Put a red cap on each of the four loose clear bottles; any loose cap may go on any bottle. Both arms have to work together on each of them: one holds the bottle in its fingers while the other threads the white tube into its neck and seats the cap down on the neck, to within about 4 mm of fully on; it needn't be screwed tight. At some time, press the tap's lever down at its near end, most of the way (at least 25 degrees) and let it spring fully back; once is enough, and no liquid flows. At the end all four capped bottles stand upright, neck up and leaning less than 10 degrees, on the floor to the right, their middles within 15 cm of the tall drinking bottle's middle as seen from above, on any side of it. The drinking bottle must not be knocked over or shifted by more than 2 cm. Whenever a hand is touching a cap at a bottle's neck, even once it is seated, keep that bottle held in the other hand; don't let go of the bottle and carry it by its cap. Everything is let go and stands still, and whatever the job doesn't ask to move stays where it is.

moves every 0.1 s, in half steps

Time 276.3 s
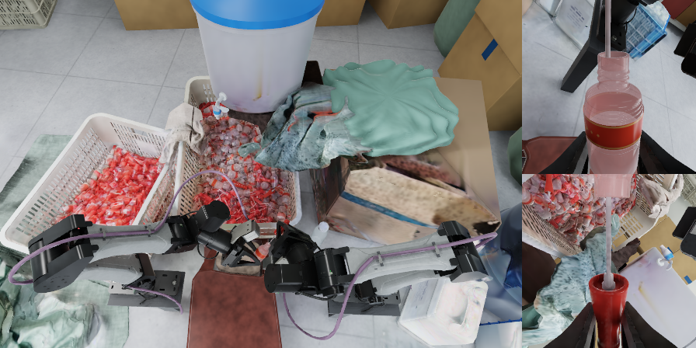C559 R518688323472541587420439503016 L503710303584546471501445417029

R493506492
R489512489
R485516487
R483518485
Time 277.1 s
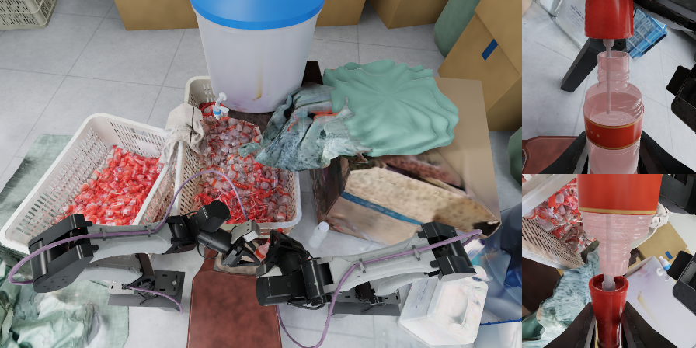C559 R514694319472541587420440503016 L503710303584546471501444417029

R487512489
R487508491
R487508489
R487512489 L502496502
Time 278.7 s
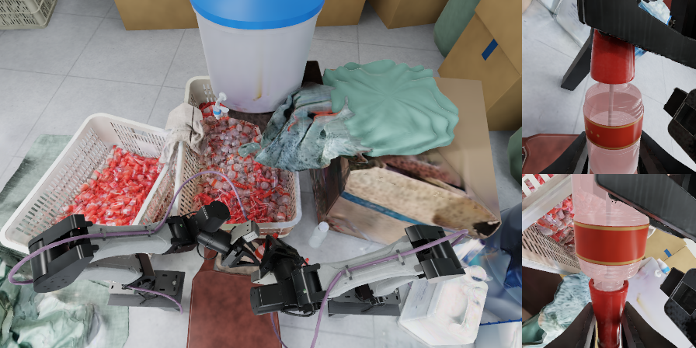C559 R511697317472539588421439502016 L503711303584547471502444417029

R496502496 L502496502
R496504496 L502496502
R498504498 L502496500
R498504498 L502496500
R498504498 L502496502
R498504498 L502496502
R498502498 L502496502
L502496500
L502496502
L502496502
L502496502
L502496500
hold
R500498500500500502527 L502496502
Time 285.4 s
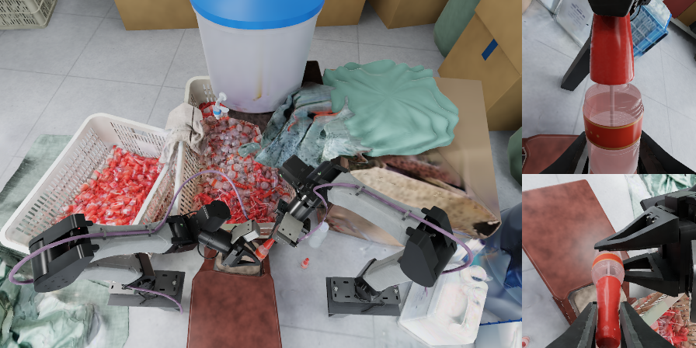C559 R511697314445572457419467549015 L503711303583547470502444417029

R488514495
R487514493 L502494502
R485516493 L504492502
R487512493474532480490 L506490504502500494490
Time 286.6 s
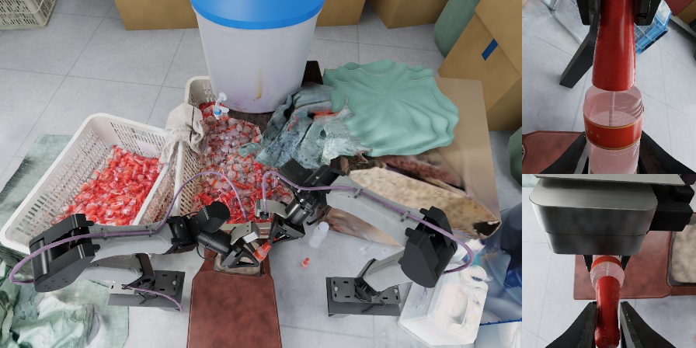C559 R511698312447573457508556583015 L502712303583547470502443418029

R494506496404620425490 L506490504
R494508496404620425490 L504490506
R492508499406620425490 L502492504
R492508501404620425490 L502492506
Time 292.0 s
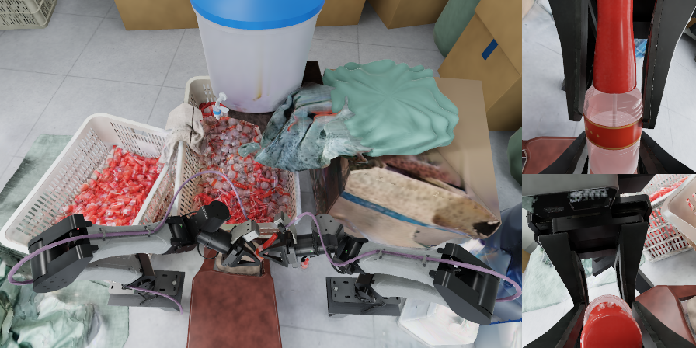C559 R504705308404528496515562577029 L503710303584546471502445417029

R502504500498500498471
R502504500498500498472 L500500498498502500524
R500504498 L500502498498502502524
R500504498 L490496501498502502522
R500504498 L480490504
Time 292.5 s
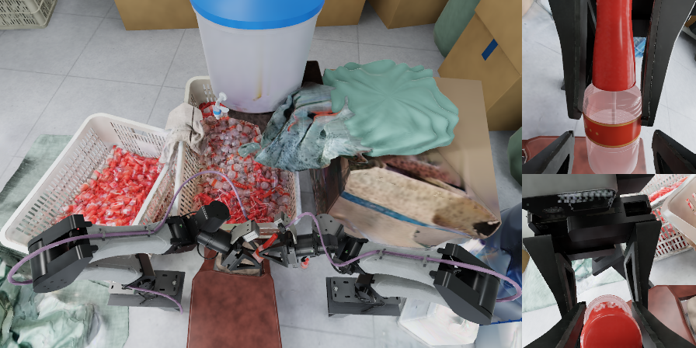C559 R504705308404528496515562577029 L503710303584546471501445417052

L463480511
L449472516
R506512506498504496490 L451478512
R513524513496506494490 L458484503496504504500
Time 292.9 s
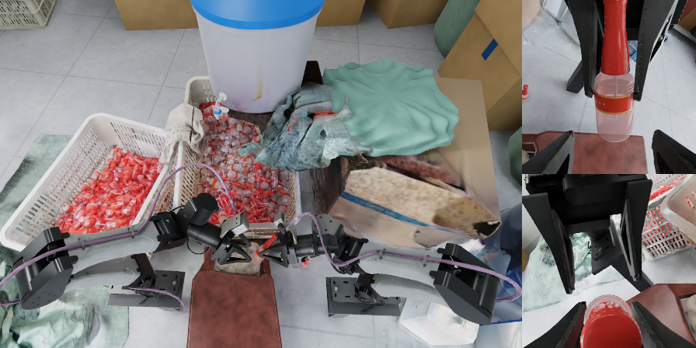C559 R504705308404529496516562577029 L496706307585545473502446416052

R526546526491514487490 L476496504494502506500
R539562537487520481490 L489500509494498506500
R539562533487518481490 L499500514496496504500
R542568531484520479490 L504502530496486506500
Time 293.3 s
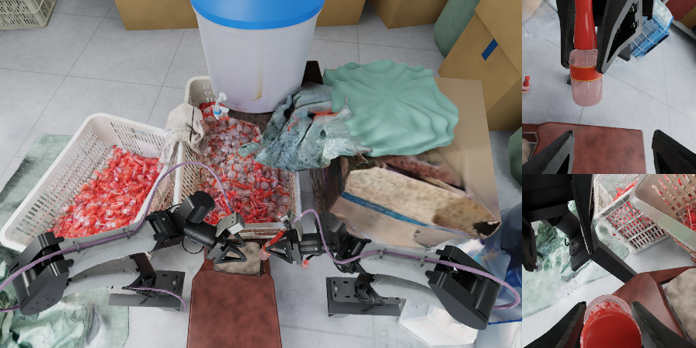C559 R510713314407536504528564571029 L493707307584547473505444417052

R546570529482520479490 L505508544495478510500
R546570529482520479490 L506512554495470512500
R550570528482522479490 L507514566495464514500
R552568524482522479490 L510512573495460514500
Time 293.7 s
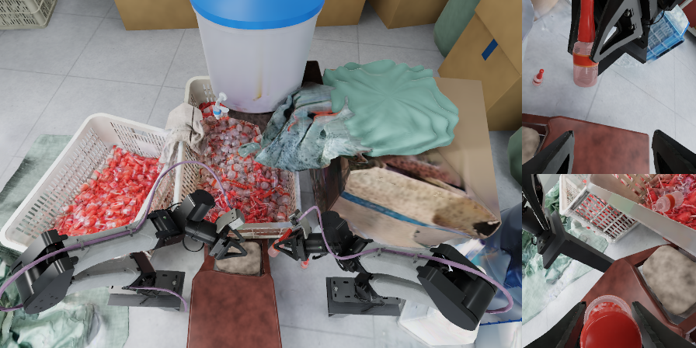C559 R517724319412547512544567560029 L493710312583552481517443420052

R550562522485520481490 L510510573495460514500
R554564522484520479490 L510508577495458512500
R556566524484522477490 L508506580497456512500
R552560520484520479490 L506506576497458510500
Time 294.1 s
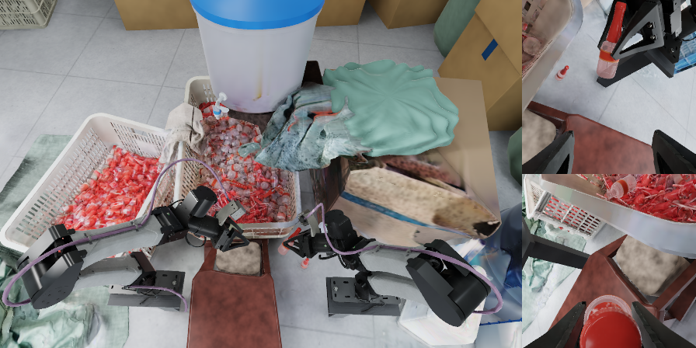C559 R526733323420557518558567547029 L493714321581558494535443426052

R554562520486520479490 L504504578497456510500
R558564522486522479490 L504504580497454510500
R556560522488520479490 L504502576497456510500
R558556524490520479490 L502502578497456508500
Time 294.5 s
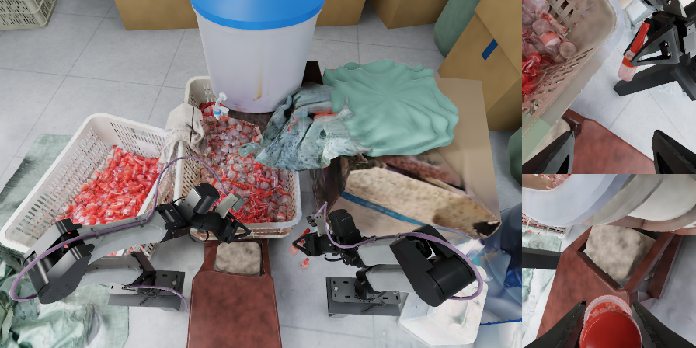C559 R535743326429568521570564531029 L493716329577563506551444434052

R558552528494520478490 L500502580497454508500
R556550528496520480490 L500502576497456508500
R558550522494520478490 L500502576497454508500
R562550519494520478490 L498502578499452508500
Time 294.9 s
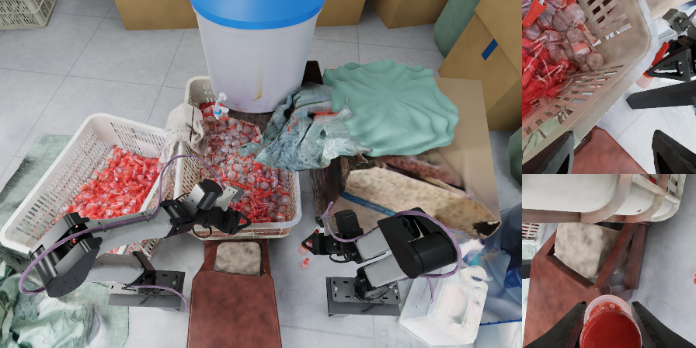C559 R544751328440576524580558517029 L492718337572567518564446446052

R559546515494518478490 L496502575499454508500
R563550509492520479490 L494504577499452508500
R567552505490520477490 L492504579499450508500
R560546503492518479490 L494504573500452506500
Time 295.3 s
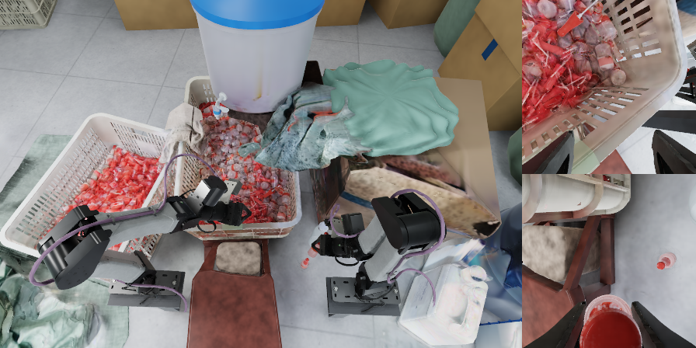C559 R554760328452584524587549501029 L492721345564571529576449460052

R562548499490518477490 L492506575500450506500
R564550499490520475490 L490508575500448506500
R556544500490518477490 L491506569500454506500
R560546501490520475490 L489510569502450506500
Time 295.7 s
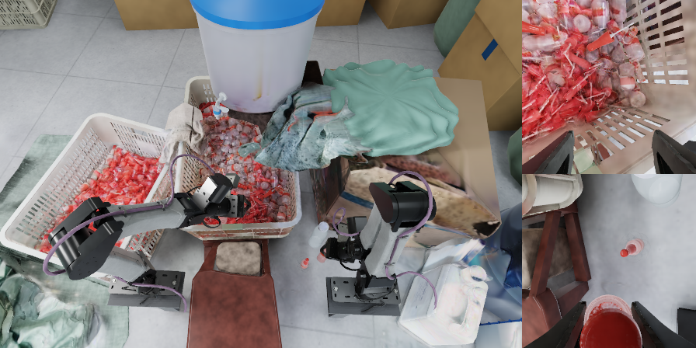C559 R563767326464591522591539487029 L490723352554574540584452476052

R565550505492522471490 L485516569504446506500
R554544502492518475490 L487514561504454506500
R558548504492520471490 L483520562504450506500
R563552511495524466490 L481524564507446508500
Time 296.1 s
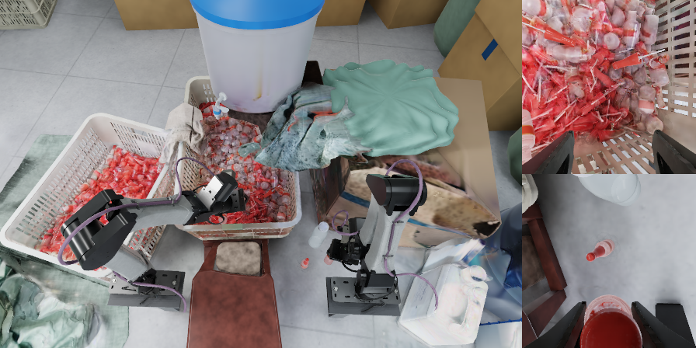C559 R571774326478596519594527477029 L488728359542576549589455494052

R553544510496522472490 L484518553506456506500
R555548516500524468490 L478528550509452507500
R560550525503528462490 L474534550511448507500
R563562531507532457490 L466550553511440509500
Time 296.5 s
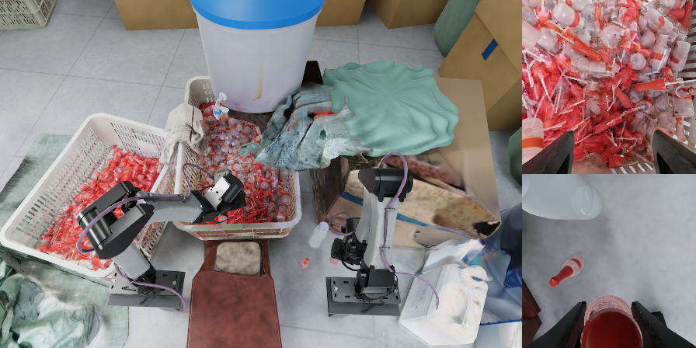C559 R578783329494598520593512466029 L485734364527578557591460511052

R563562537513534455490 L460558551511436511500
R557556542523534456490 L456556548513434511500
R554550548531536456490 L455552546515432509500
R546544547537536459490 L457548545515432509500
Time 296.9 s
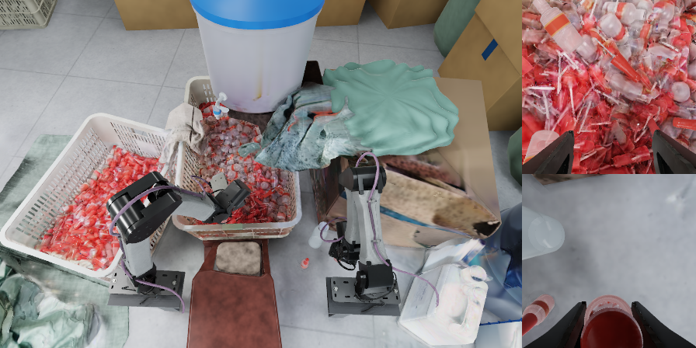C559 R584793334516595526589497455029 L479745369506578563587465535052

R542538549543536461490 L455546544515432509500
R537536543548536466490 L459538541511432509500
R537534537550538470490 L459534537507432510500
R534546525550536474490 L459528535503434510500
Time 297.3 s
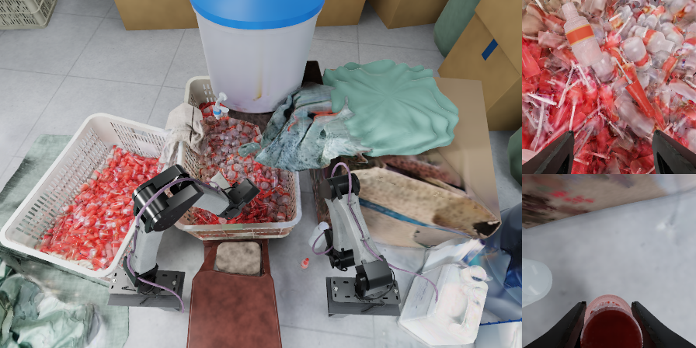C559 R587803339533585541583494444029 L479750376489576564574463556052

R531558518550534478490 L456524531501434512500
R529542510539526483490 L451520520499448514500
R526538502527520488490 L441522521497450516500
R524532502517516491490 L437524517495454518500
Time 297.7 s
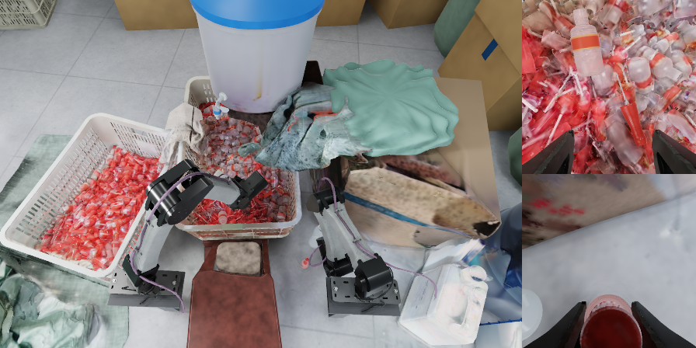C559 R588812342542575551577500436029 L478752382476576560558461572052

R520542498512512493490 L442524523495454518500
R519530488505508492490 L449520512495466518500
R519514483501508492490 L448522504497476518500
R519502485501506492490 L448526500497484518500
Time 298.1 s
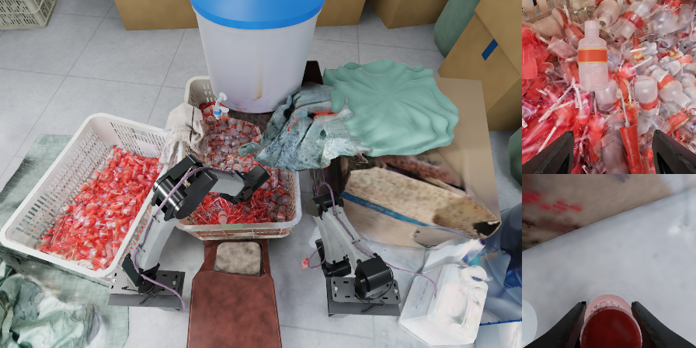C559 R589817343543574553576503435029 L475754386468577555548462580052

R517498487499506492490 L450530506497488518500
R515498487499504492490 L452530508497490518500
R515500485499504492490 L461526509499492516500
R515500485499504492490 L467522513501494514500
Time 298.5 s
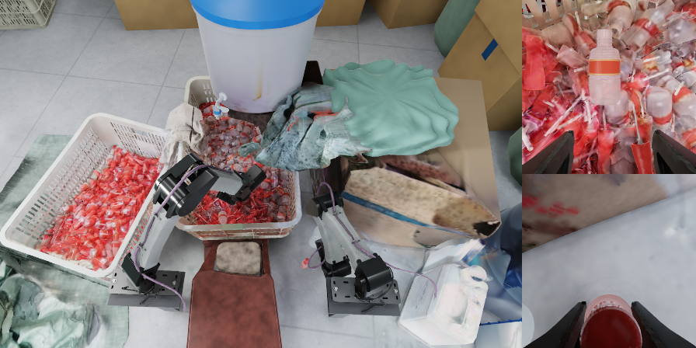C559 R590816342545573552575502434029 L472757387465577553546464582052

R511502489500504494490 L469520512501494514500
R506500496 L469522512501494514500
L471518510499496516500
L472514506499496516500
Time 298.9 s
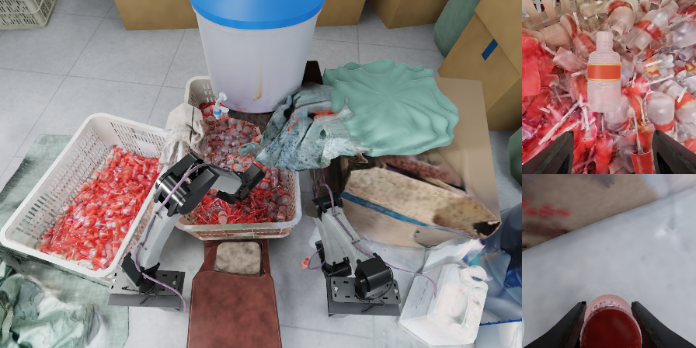C559 R591816341547571552574501433029 L471759388465577553545464582052

L474510504499496516500
L474510502499496516500
L474510502499496516500
L472510500499496516500
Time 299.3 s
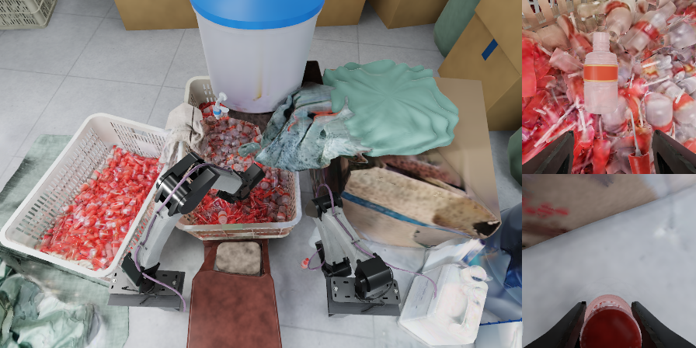C559 R591816341547572552574500432029 L471759389464576553545464582052

L474510498499496514500
L480504496499498510500
L490500497498500506500
L496498498
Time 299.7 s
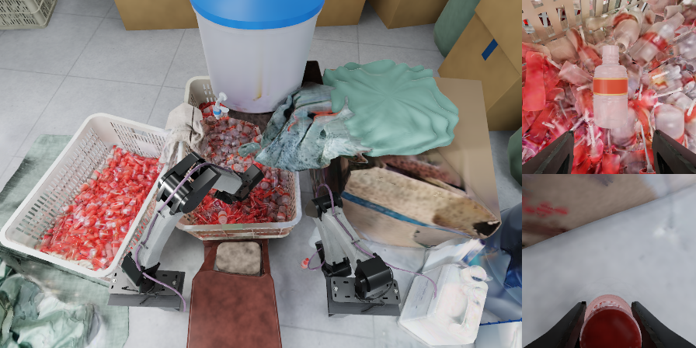C559 R591817341547572551574500432029 L468760389459575553546467583052

hold
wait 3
L500506504500500496500
L498510506500500494500
L501512508497502492500
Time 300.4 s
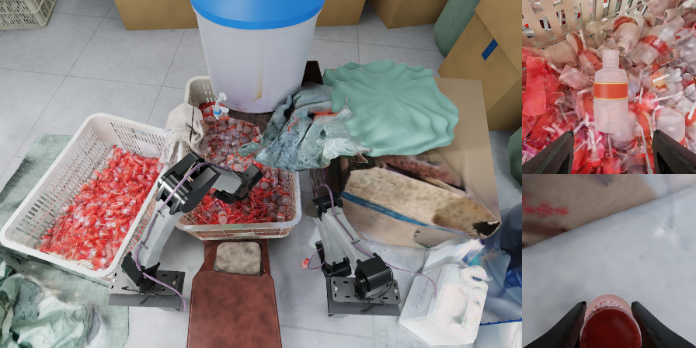C559 R591817341547572551574500432029 L467760390459574553546467583052

L501518508497502490500
L502524504495504488500
L504524500493504488500
L502528498493506488500
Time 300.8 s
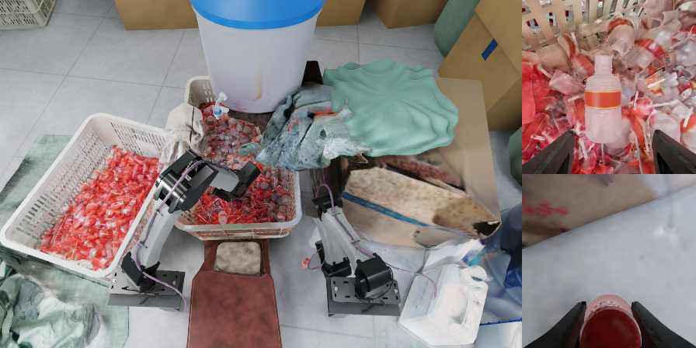C559 R591817341547572551574500432029 L466761392461575553545465582052

L502532496491506489500
L502530494491506489500
L502530496493504490500
L502530496493504490500
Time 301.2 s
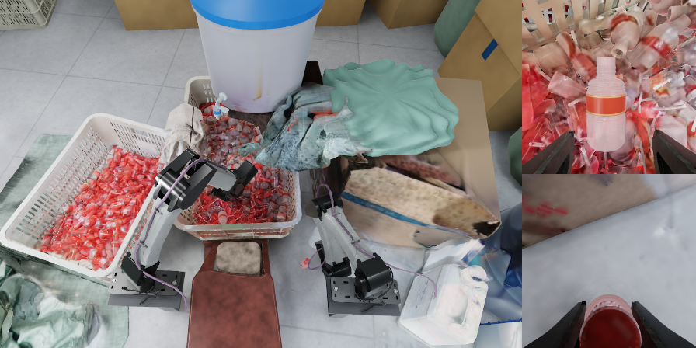C559 R591817341547572551574500432029 L465763393463577552545466582052

L504528496495504492500
L502530496493504492500
L500528498496502494500
L502526496496502494500
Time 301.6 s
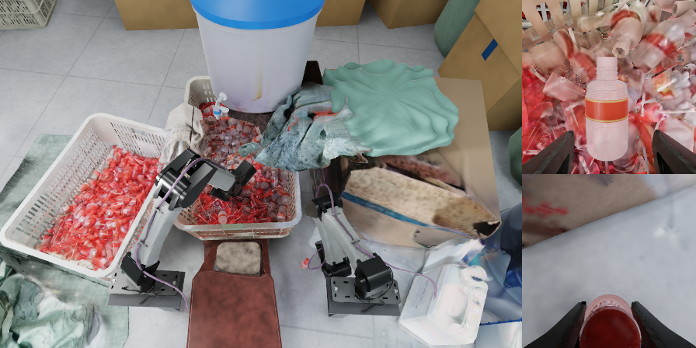C559 R591817341547572551574500432029 L464765393464578551546467583052

R498506500496498502490 L502526498496502494500
R498512502492498505490 L502526500496502494500
R498512502492500505490 L504522500498502494500
R500516500492500505490 L504524502498502494500
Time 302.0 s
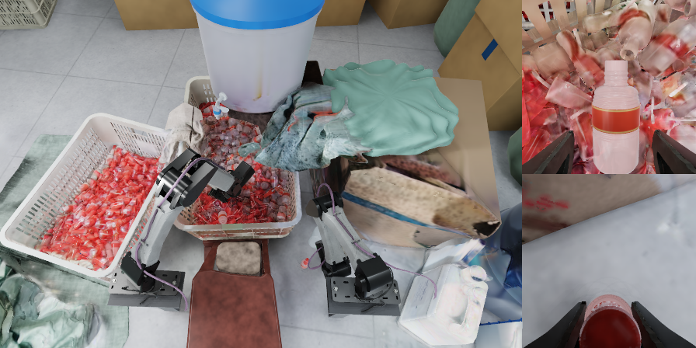C559 R591818341545574550574500433029 L463768393463578550546468583052

R500516500492500505490 L504522504498502494500
R500514504494500504490 L506520504498502494500
R500514500494498502490 L508516503498502494500
R500516498 L512510503499502492500
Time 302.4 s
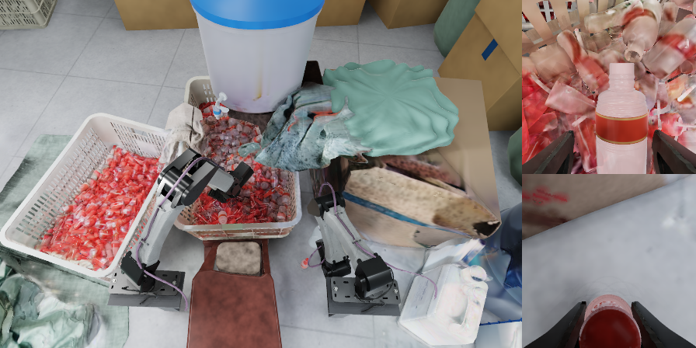C559 R590820342544575549574501433029 L462769394463578550546469583052

R502514498 L512506501499502492500
R504518494 L512508501499502492500
R507520485494500498490 L512508499497502492500
R507518483494500496490 L512508499497502492500
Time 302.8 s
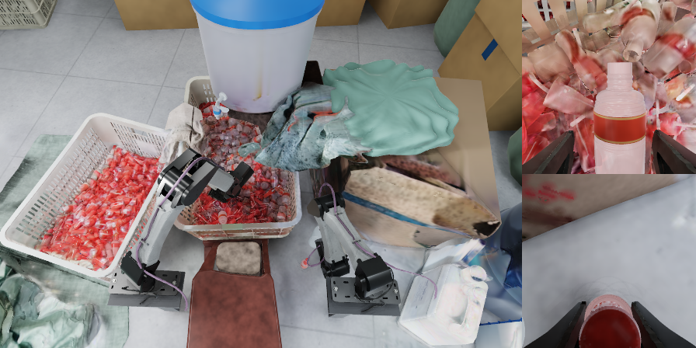C559 R590821343543575550574502433029 L462769394463578550546469583052

R509512483494500496490 L512508499498502494500
R500500500500500500490 L500500500500500500500
L500500500
hold
R502502496
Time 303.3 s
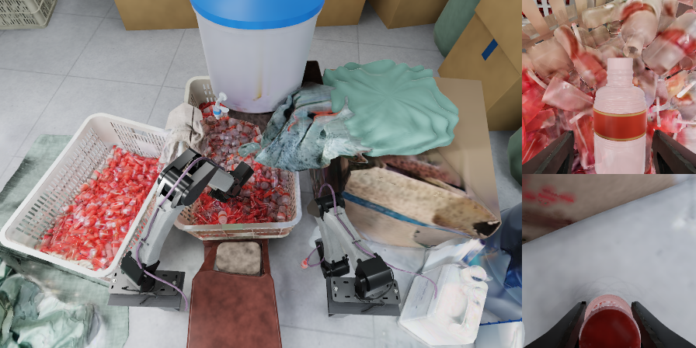C559 R590821344544574551574502433029 L463770394464579550546469583052

R502502496498500500520 L500502504500500500460
R502502496498500500520 L503502508500500500460
R502500496498500500518 L502504506500500500466
L498506500498500500472
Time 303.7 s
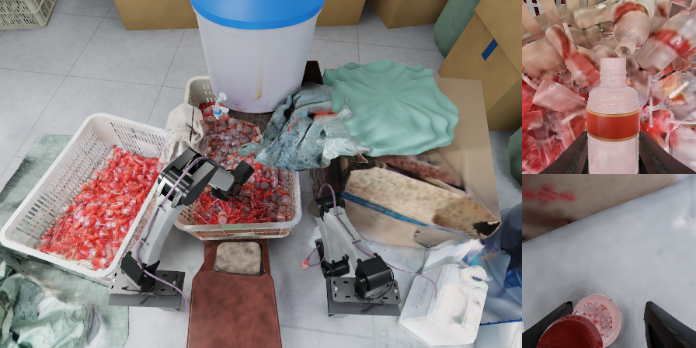C559 R590822343544574551574502433047 L464769395465579551546467583029

L498506498498500500472
L498506498498500500472
L500502494
L501496492
L510478479498504500490
L519460466500506500490
R500492500 L524444452502522498490
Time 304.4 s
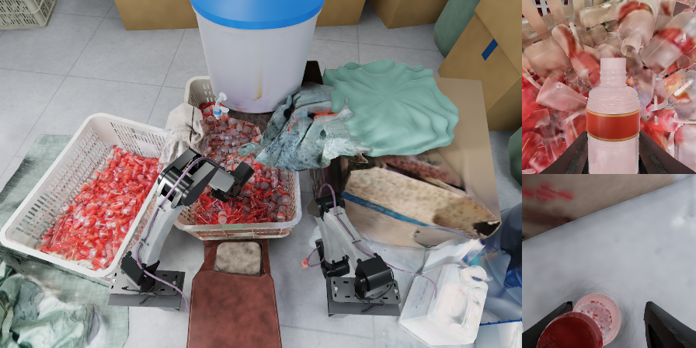C559 R590822343544575550574502433047 L463769393465579550547469582029

R500484502 L530428444504536496490
R498462506 L534426449510548493490
R495442514 L540428467513552489490
R494420521504500500500 L541436481517550487490
